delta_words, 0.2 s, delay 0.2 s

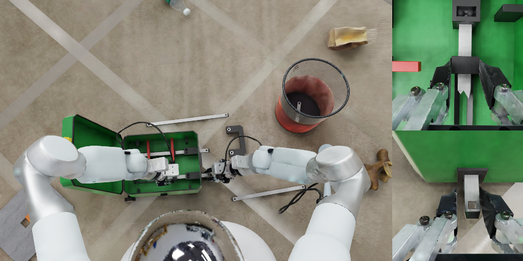R 35 1409 259, -71 71 -6, -8 0 100, 23. L -85 1395 252, 41 91 3, 7 0 -100, 28. Camera 1425, 0 95 30, 100 0 0

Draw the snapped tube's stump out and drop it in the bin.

R right 4 away 2 tipaway 0 close 23 L left 1 down 1 tipaway 0 close 13
